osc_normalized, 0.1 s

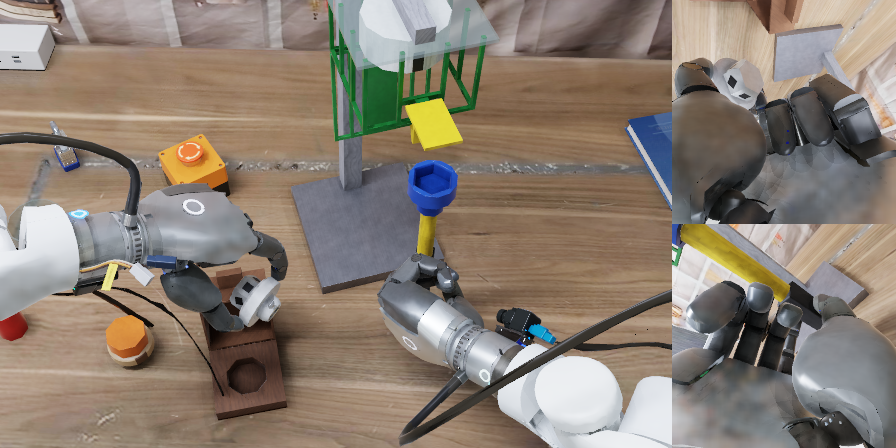R 525 -61 110, 98 -7 -20, -8 -100 -4, 18, tips -45 -146 237, -46 -176 237, -11 -127 172, 11 -127 167, 23 -134 139. L 424 127 194, 10 -8 -99, 85 -52 13, 54, tips -78 134 221, -79 202 221, -32 148 127, -13 150 125, 2 166 111. Camera -5 -6 892, 60 6 -80, 7 -100 -2

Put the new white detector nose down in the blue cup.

[0.000, 0.000, 0.000, 0.000, 0.000, 0.000, 1.00, 0.000, 0.000, 0.000, 0.000, 0.000, 0.000, 0.000, 0.000, 0.000, 0.000, 0.000, 0.000, 0.000, 0.000, 0.000, 0.002, -0.004, 0.035, -0.086, 0.075, 0.026, 0.27, 0.000, 0.000, 0.000, 0.000, 0.000, 0.000, 0.000, 0.000, 0.000, 0.000, 0.000, 0.000, 0.000, 0.000, 0.000]
